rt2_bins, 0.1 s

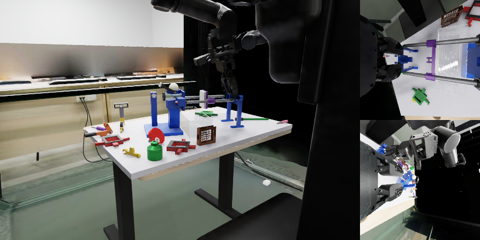R 487 -100 289, -19 93 -32, 98 15 -13, 22. L 311 -88 147, -9 -24 -97, 93 -36 1, 32. Camera -407 690 313, 79 -55 -26, -57 -82 0

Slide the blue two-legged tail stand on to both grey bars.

0 128 128 128 128 128 128 184 130 129 127 128 128 128 255
